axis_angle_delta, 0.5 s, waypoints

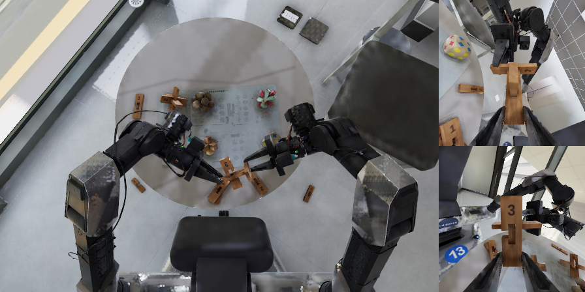R 341 -73 574, -31 88 -35, 84 43 34, 25. L 303 14 588, -48 -86 -16, -41 5 91, 25. Camera 302 0 1161, 15 2 -99, 0 -100 -2

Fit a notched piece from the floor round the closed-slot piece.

right position: -0.5 1.2 -0.2; rotation: 0.86 -0.04 -0.51 0.8; gripper: 0.0
left position: 0.0 0.0 0.0; gripper: 0.0
